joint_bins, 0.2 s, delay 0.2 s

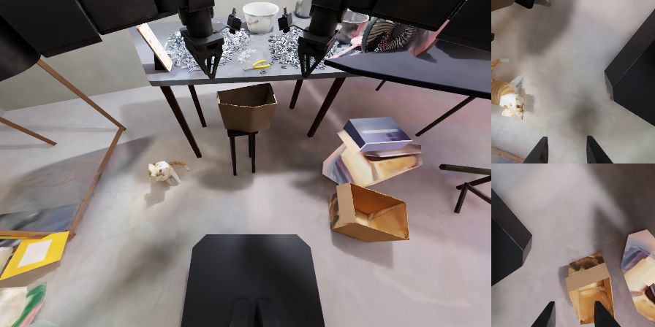R joints -91 29 92 -73 -91 11 88, 652 -146 145, 1 0 -100, 82 -57 1, 25. L joints 91 -26 -92 72 91 -10 -88, 653 126 143, 0 0 -100, -82 -57 0, 25. Torso joints 131. Base. Camera 218 23 391, 50 1 -87, 0 -100 -1

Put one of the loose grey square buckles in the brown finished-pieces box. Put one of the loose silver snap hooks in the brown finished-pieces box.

128 128 128 128 128 128 128 67 128 128 128 128 128 128 128 64 128 136 129 128
